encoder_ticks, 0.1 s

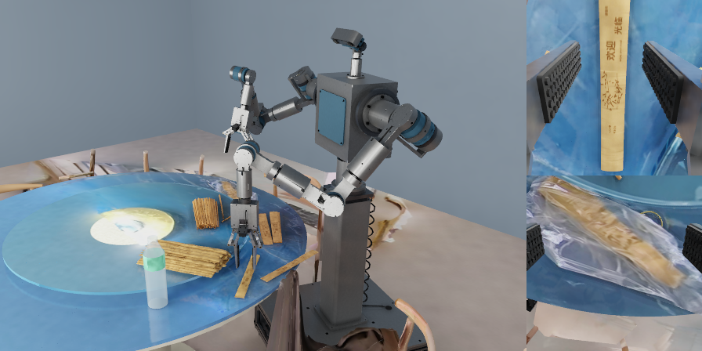R joints 143 -47 -94 -117 71 141 2, 340 -414 168, 24 4 -97, 57 -81 10, 93. L joints -127 -98 117 -83 -10 119 -92, 515 275 36, 0 2 -100, 87 -49 -1, 46. Camera 944 1615 850, -32 -88 -34, -94 34 0
3680,1513,983,714,2859,3657,2072,93,606,935,3381,1106,1929,3405,1000,46

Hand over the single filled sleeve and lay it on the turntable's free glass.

3680,1513,983,714,2859,3657,2072,93,614,933,3383,1109,1926,3392,1002,46
